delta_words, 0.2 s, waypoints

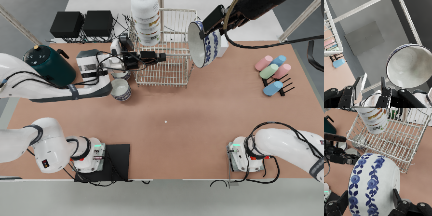R 147 283 350, -37 88 30, 87 22 43, 77. L 0 444 411, 99 -7 7, -4 -90 -43, 40. Camera 936, -1 93 36, 100 2 0

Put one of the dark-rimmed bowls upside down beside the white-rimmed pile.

R left 7 down 2 away 6 tipnear 2 ccw 6 tipright 3 close 39 L left 37 down 12 away 3 tipnear 2 tipleft 5
